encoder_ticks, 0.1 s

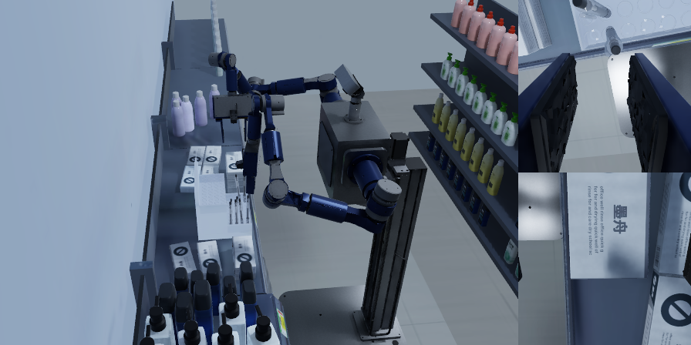R joints -14 73 65 -84 72 134 -37, 410 -211 178, 0 26 -97, 100 0 0, 80. L joints -14 102 -40 -70 -87 133 -73, 375 140 189, 7 8 -99, -19 -98 -9, 23. Camera 490 1562 1227, -8 -82 -56, -99 10 0
1887,2882,2790,1094,2864,3574,1625,80,1884,3208,1596,1251,1062,3561,1220,23

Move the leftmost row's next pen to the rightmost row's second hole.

1887,2882,2790,1094,2864,3574,1625,79,1905,3204,1639,1276,1057,3525,1183,24
